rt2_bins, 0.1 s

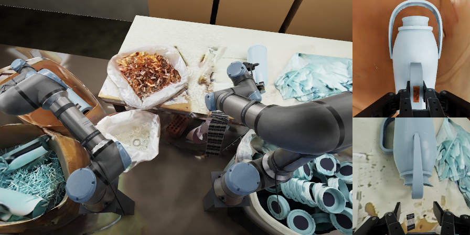R 468 -488 116, 20 -56 -80, -21 -83 52, 64. L 699 725 -139, 6 -27 -96, 74 -64 22, 23. Camera -169 -45 998, 49 -2 -87, -4 -100 0

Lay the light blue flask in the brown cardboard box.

0 128 128 128 128 128 128 68 128 128 127 128 128 128 254
